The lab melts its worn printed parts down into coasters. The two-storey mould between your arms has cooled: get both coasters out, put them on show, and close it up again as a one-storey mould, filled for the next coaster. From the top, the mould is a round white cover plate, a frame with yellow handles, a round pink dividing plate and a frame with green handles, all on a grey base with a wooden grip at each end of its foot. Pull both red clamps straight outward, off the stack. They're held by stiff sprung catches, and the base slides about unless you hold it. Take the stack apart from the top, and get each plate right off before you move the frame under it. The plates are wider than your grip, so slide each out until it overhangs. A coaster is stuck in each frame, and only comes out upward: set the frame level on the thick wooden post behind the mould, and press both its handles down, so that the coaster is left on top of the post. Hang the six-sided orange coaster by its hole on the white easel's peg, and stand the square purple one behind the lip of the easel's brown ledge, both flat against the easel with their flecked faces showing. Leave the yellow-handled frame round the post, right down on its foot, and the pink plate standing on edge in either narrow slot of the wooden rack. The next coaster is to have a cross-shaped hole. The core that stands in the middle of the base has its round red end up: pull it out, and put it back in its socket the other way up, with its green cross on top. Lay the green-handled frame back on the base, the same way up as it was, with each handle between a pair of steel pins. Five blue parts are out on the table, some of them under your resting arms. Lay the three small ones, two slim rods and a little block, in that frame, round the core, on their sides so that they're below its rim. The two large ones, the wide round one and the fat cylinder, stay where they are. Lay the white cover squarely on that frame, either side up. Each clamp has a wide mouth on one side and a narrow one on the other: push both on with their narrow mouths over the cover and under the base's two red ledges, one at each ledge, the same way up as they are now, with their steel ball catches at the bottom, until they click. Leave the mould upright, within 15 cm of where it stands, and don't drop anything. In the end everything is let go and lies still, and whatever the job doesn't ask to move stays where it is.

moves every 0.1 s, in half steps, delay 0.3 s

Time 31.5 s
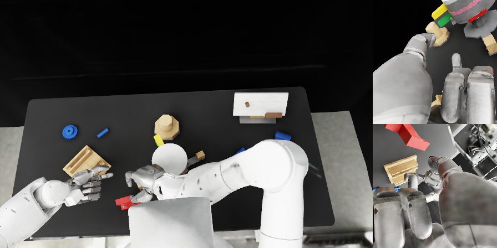C566 R452767317453586482519491402030e551676310 L429773333592502539504599484042e370697249

R696486609508518502500e629478445
R666488567504514505500e610490444
R603494530500510504500e569498461
R539498511e526500484
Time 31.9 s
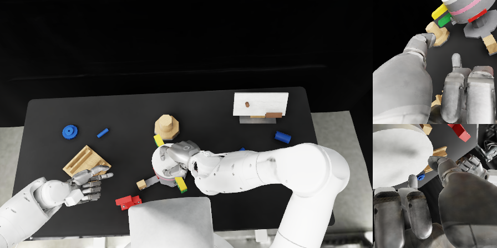C566 R484765340453588494511499401030e569672304 L429773333592502539504599484042e370697249

R506500501
hold
hold
hold
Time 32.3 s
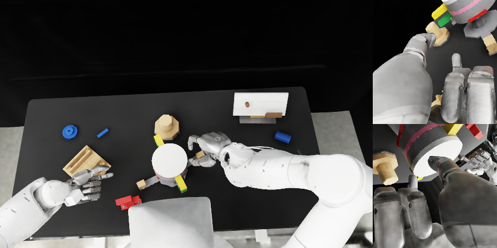C566 R502764347450587497505500400030e583671297 L429773333592502539504599484042e370697250

L514500507499504502500e503500513
L551500524501510503500e513502545
L594502537501518503500e526508576
L624502539500522500500e538514593
L622502529498520499500e540516584
L587500515498514499500e530512556
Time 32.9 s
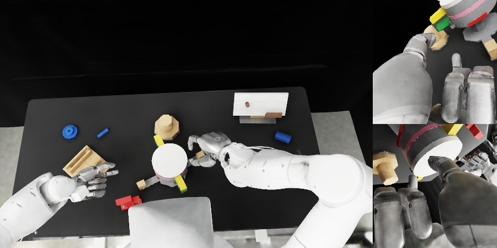C566 R502764347450587497505500400030e583671297 L440773338595504532502599485042e373698258

L535502502500506500500e512506520
L506502501
hold
hold
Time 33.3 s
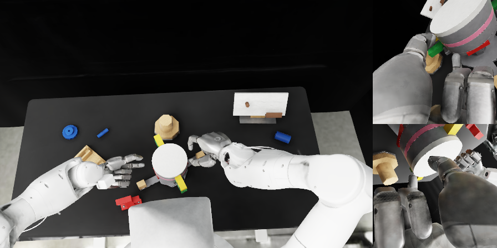C566 R502764347450587497505500400030e583671297 L457773342597503523501599484042e379700270

hold
R500512500502500501485 L504500500
R500524500502498501485 L511500501
R500520500501498498495 L510500503
R498520499 L510500503
R496526500 L510500503e510486516
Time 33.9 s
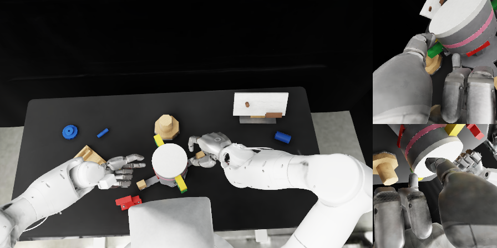C566 R502766347450587498505500400019e583671298 L458773342597503523500599484042e379700271

R496520500 L508500502e510484516
R487508500 L510496503
R476502499 L510498503
R478502500 L508500502
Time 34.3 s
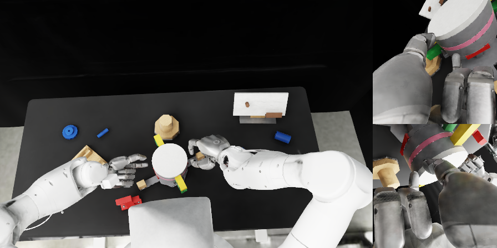C566 R501771346451587497506500400015e581674300 L460774343597503523500599484042e381699273

R479500501 L504500500
R476500499 Le508488511
R478500500 Le510484512
R478500500
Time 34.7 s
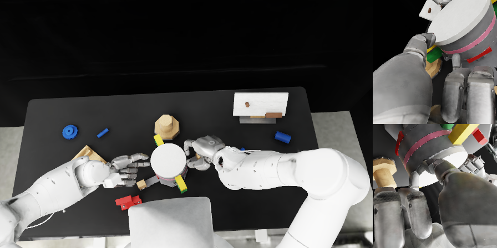C566 R497771346451587498506501400015e578675302 L462773343597503522500599484042e382698274

R473500500
R479502498
R491502500 L499500502501500498460
L501500503501500498460
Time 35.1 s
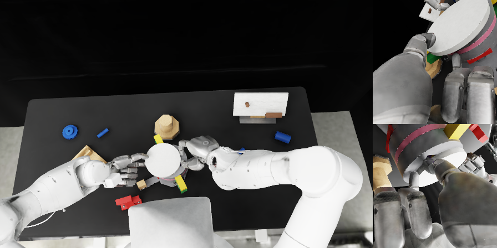C566 R492771346451587498506501400015e575675304 L462773343597503522501599484042e382696275

L500500500500500500489e505492507
L500500500500500500495
L500500500500502500495
L500500500500500500495
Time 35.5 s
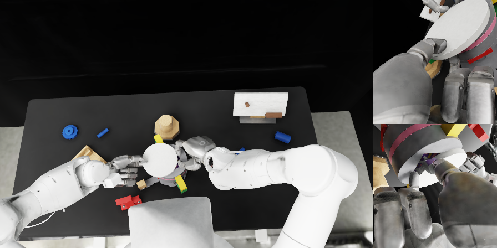C566 R490771346451587498506501400015e573675305 L462773343597503523501599484008e383696275

R524464501500500500527 L491460500
R550430503500500500527 L480420499
R501424485494516499514 L475416496504502506495
R444432460487530495500 L478432486504506513495
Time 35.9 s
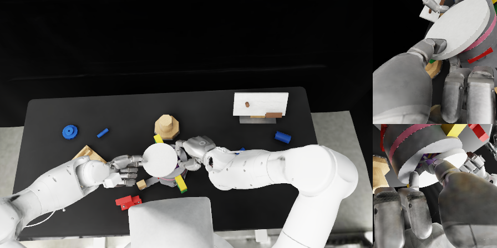C566 R491770346451587497506500400021e573674304 L462772343597503522501599484008e382695275

R426436451485530494500 L479438485506506514495e492446467
R426438451485530494500 L479438485506506514495e497442467
R424438450486530493500e417436482 L472418476509510522495
R424438450486530493500e398422466 L463404467511512531495
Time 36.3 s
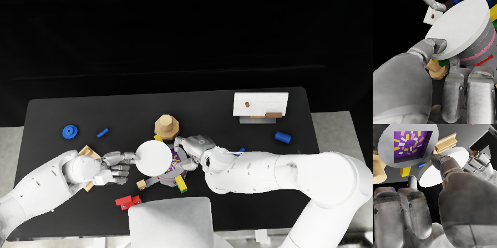C566 R487755341452588498491493401040e574664297 L457757340598509519494599485008e378686266

R458464472493516496500 L477438484509506518495
R492492494 L494476499504502505495e514462494
L499496502e508486502
L501496503
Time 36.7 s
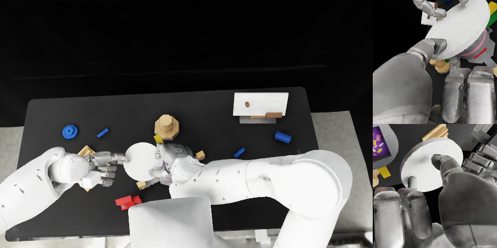C566 R472742331455589499469484406040e559652294 L451741334596526513475596492008e379671258

L502496501
hold
hold
hold
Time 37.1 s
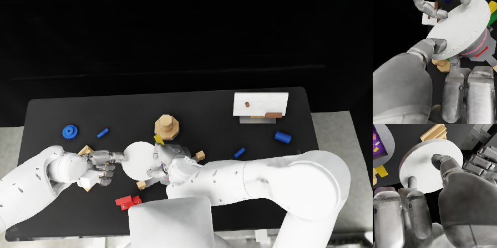C566 R472742331455589499469483406040e558652293 L451741334596526513475597492008e380667257

hold
R520472510500500509500
R538442522498500517500
R525456517501500512500e542486470
R506486505e501486485
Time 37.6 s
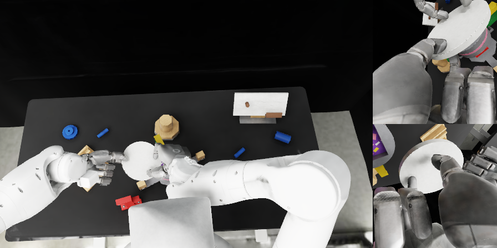C566 R473741331454589499469483407040e559651292 L451740335596525513476597492008e380667257

hold
hold
hold
hold
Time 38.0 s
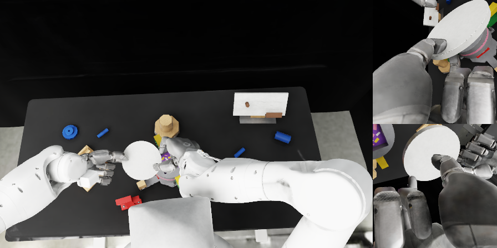C566 R477735333449586498470480407040e567650288 L451740335596525513476597493008e381667258

L491518500502500510495e506494505
L467564503503500533495e520482522
L433610504509502561495e539468542
L395630503518510583495e559458557
L369612505526522594495e575456563
L361578512531536597495e586458564
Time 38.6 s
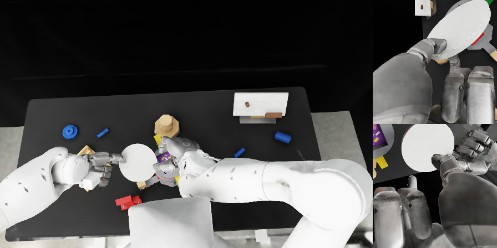C566 R477735333449586498470481407040e567650288 L443754335586548515452588496008e386663263

L374538519532548591495e589466559
L401506521528552577495e584474547
L436490519521546556495e569484535
L469490513512530533495e544492520
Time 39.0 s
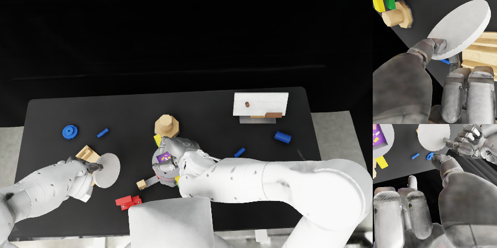C566 R477735333449586498470481407040e567650288 L414771338539591516410533530008e401656274

L491496504504512513495e516498508
hold
hold
hold
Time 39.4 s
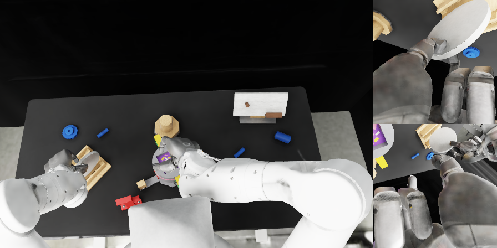C566 R477735333449586498470481407040e567650288 L405770341516597520415504552008e411653280

hold
L500508500
L500514500
L500516500
L500516500
L500514500
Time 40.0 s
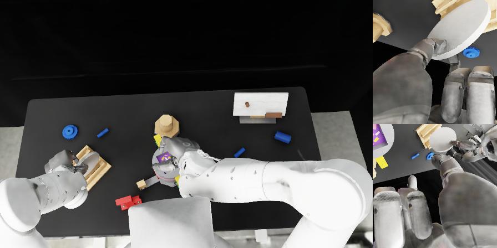C566 R477735333449586498470481407040e567650288 L405771341516597520415504552008e411653281

L500512500
L500508500
L500508500
L500508500
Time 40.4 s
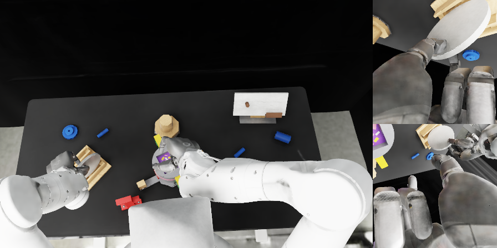C566 R477735333449586498470481407040e567650288 L405774341516597519415504552008e411656282

L500508500
L500508500
L500508500
L500508500
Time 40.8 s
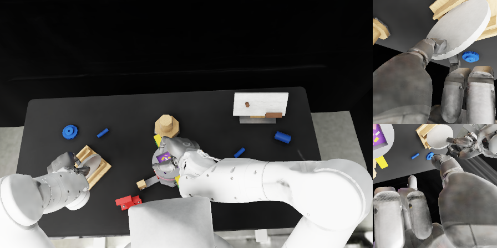C566 R477735333449586498470481407040e567650288 L405776341516597520415504552008e411657283

L500508500
L500508500
L502508501
L502508501
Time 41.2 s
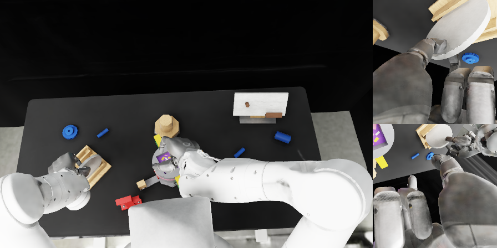C566 R477735333449586498470481407040e567650288 L405777341516597520415504552008e410659284

L500508500
L500508500
L500504500
hold
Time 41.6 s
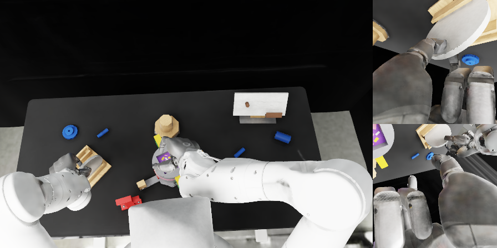C566 R477735333449586498470481407040e567650288 L405779341516597519415504552008e410660285

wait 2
L500500500500500500529
L500500500500500500529
L500500500500500500519
hold
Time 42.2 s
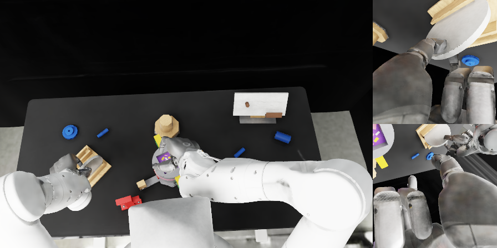C566 R477735333449586498470481407040e567650288 L405780341516597520415504552010e410661286

hold
hold
hold
L499454502500500500509
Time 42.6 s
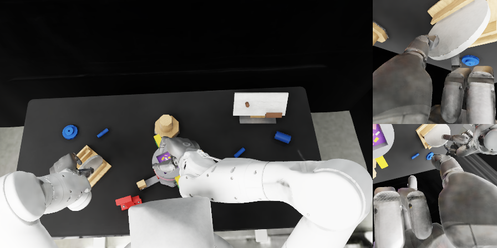C566 R477735333449586498470481407040e567650288 L405780341516597520415504552031e410659285

L499410502500500500509
L500438504503500499505
L499484502
hold
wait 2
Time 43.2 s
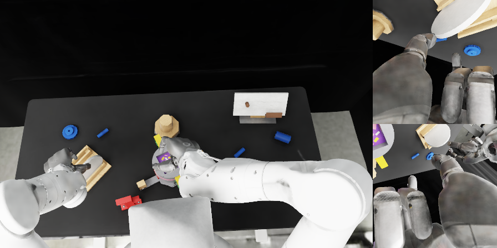C566 R477735333449586498470481407040e567650288 L405768341517596520415504552040e412652279

R500506500497504501500e495500502
R504522497492510498500e483498507
R507544495485518494500e466498510
R512562490480526492500e451498513
R518574487478534491500e438500516
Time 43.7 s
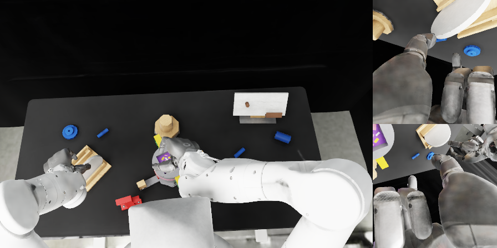C566 R477736333449586498468479408040e565650289 L405768341517596520415504552040e411652279

R526580484478538486500e432502515
R534582482480538483500e428506513
R539576477482540482500e430508509
R540568475484538483500e436510507
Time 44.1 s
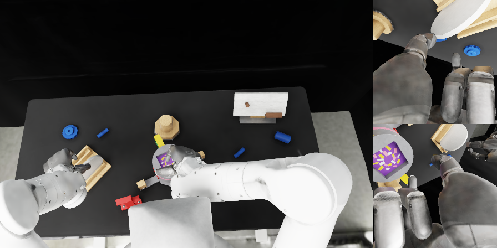C566 R481752331454589496444467424040e553650291 L405768341517596520415504552040e411652279

R538556479489532483500e445510506
R531540484494524486500e458510503
R519524489496514491500e475506501
R507510495e491502500
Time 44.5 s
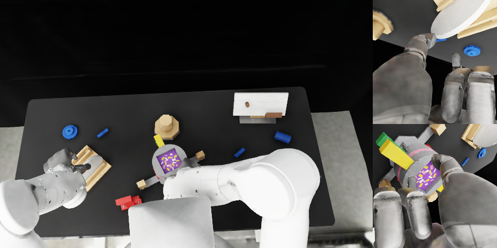C566 R489766326465594496422469447040e541651293 L405768341517596520415504552040e411652279

hold
hold
hold
hold
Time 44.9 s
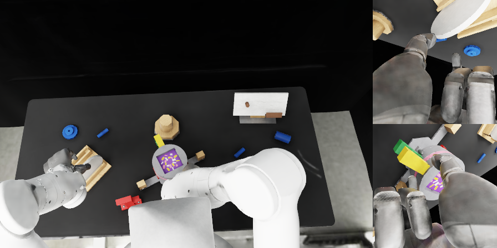C566 R492769325468595497417471452040e536652294 L405768341517596520415504552040e411652279

L505498507500504500500e504500502
L519494525504516502500e507502508
L538490549509534505500e513508514
L559486564510548507500e517512520
L580484572512560508500e521514524
L598486572513570509500e524518528
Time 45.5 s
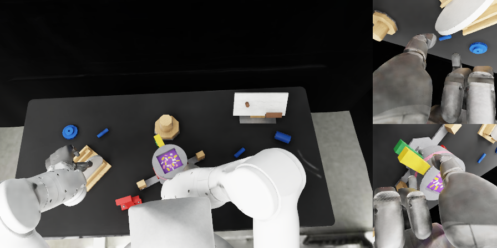C566 R492769325469595497417471452040e536652294 L408767345518596521420501560040e412652280

L613490565512576513500e527522530
L622494551511582514500e531524532
L624500534508586515500e533528532
L618506520506584519500e532530530
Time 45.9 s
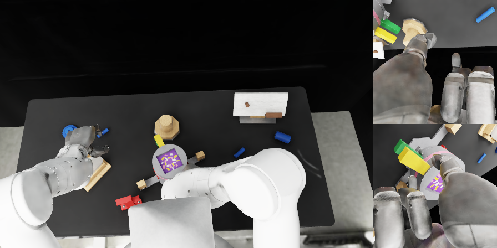C566 R492769325469595497417471452040e536652294 L430763362521596520465488593040e418656286

L607512505505580521500e533530528
L595518495502576521500e534532526
L578522488500570522500e530530524
L561522486501562521500e528530521
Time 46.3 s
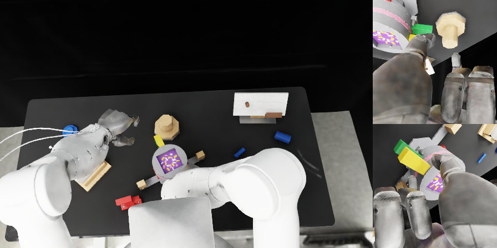C566 R492769325469595497417471452040e536652294 L453763367520597513522482596040e423662292

L545520487502552519500e523526516
L532518490500542518500e520520513
L522512493500528513500e516516508
L512508495501516507500e509508505
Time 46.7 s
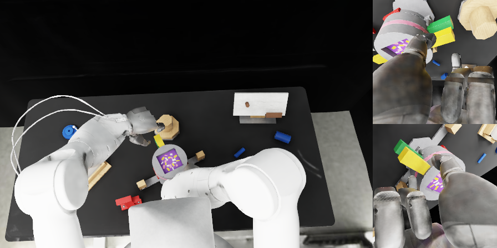C566 R492769325469595497417471452040e536652294 L468767365509599507568489572040e429668296

L504504497501506503500e504504502
hold
hold
hold
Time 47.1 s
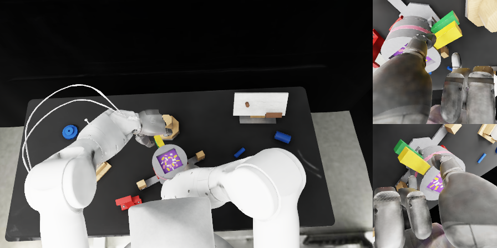C566 R492769325469595497417471452040e536652294 L472770364502600507581495558040e432671298

hold
R500512500 L502512501
R500524500 L502524501
R500528500 L501530498
R499528502e477512506 L500528500e474530507
R497528501e473512504 L500528500e468532506
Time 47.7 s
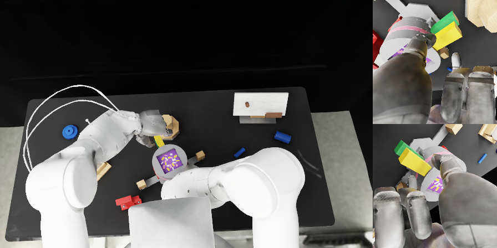C566 R492771325469595497417471452040e535653295 L472771364502600507581494558040e432672299

R498516499502498501460 L496516500498498499460
R500504500500498500460 L500506500497500501460
R500500500500500500483 L500500500499500502484
R500500500499500502482 L498500499500500500484
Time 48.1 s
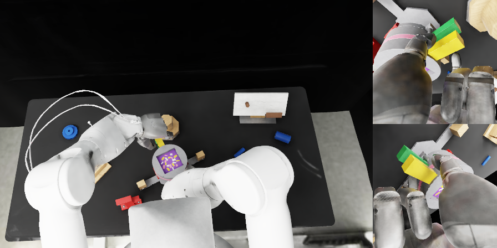C566 R492776325468595497417471452030e532657297 L472777364502600507581495558030e429677300

R500500500499500502482 L500502500500500500484
R498488499 L500490500
R498476499 L498478499
R503462533500490500490 L489462526500490500490
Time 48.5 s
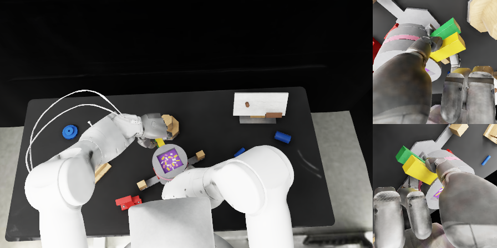C566 R492776325468595497417471452021e532656296 L472777364502600506581495558020e429677300

R506454564500480500490 L482454549500480500490e476500494
R507452573502480501490 L478450556500478500490e473504495
R507452573502480501490 L476452555500478500490
R507450573500480500490 L479450554501478498490
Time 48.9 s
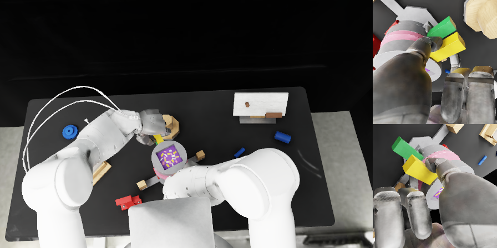C566 R492770331469595494421470446021e534652293 L470770369500600506577496563020e428675299

R507452573500480500490e532498503 L480452553500480500490
R503472542502488501490e528502507 L489472530500488500490
R502494510 L499494506
hold
